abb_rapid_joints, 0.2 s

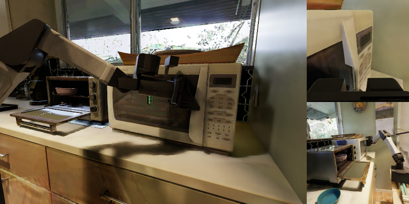R joints -46 129 99 21 10 3, 443 -489 161, 56 -81 -16, -83 -56 -1, 7. Camera -43 -606 260, 86 49 -17, 50 -87 1
MoveAbsJ [-45.5,128.9,99.2,20.5,9.9,2.6], vmax, fine, tool0;
g_MoveTo 6.6;

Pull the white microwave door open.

MoveAbsJ [-47.3,121.7,89.7,19.8,16.6,3.3], vmax, fine, tool0;
g_MoveTo 0.0;
